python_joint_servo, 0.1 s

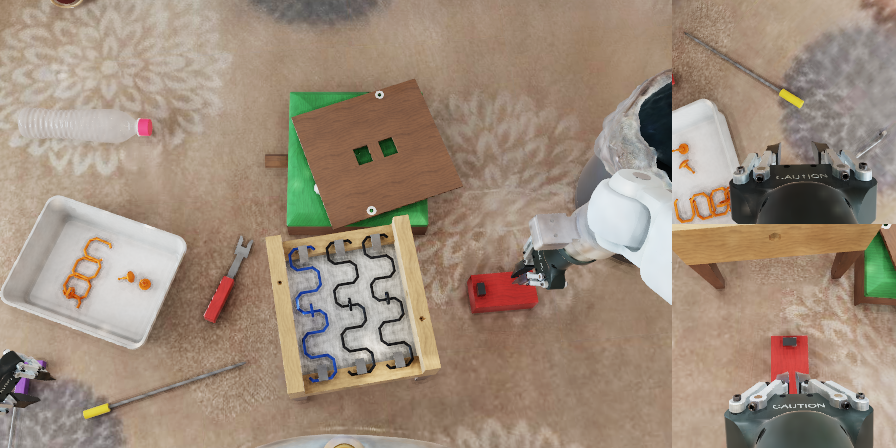R joints -9 47 -61 63 7 -3 -47, 438 -260 96, -3 25 -97, 99 13 0, 10. L joints 13 -18 82 -72 24 -25 8, 243 470 76, 5 -26 -96, -81 56 -19, 39. Camera 106 14 1238, 34 1 -94, 4 -100 0
right.servo_j([-0.165, 0.815, -1.064, 1.100, 0.126, -0.058, -0.826])
right.gripper.move(0.010)
left.servo_j([0.225, -0.322, 1.436, -1.253, 0.416, -0.429, 0.148])
left.gripper.move(0.039)

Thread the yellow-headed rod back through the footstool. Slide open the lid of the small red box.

left.servo_j([0.293, -0.329, 1.417, -1.204, 0.053, -0.478, 0.196])
left.gripper.move(0.040)
